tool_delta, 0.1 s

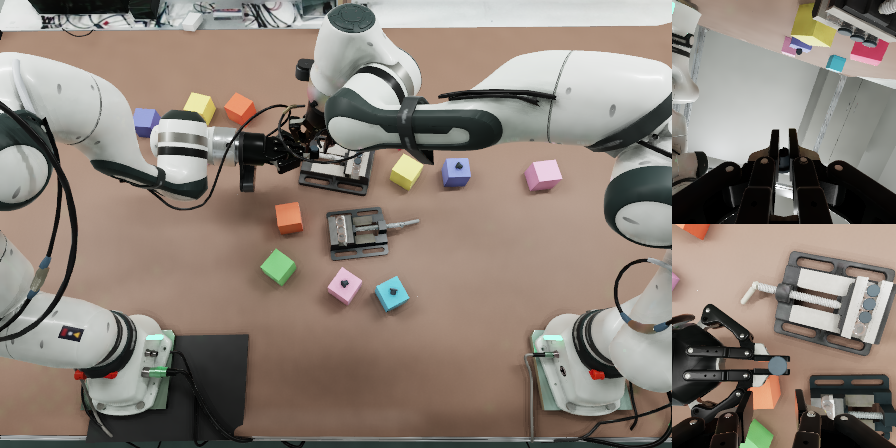R -54 792 487, -21 98 -2, 98 21 4, 38. L -64 847 505, 99 17 1, -7 30 95, 10. Camera 1035, -1 93 36, 100 1 0

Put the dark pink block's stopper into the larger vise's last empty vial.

R510501503496502503501 L500499503500501552499
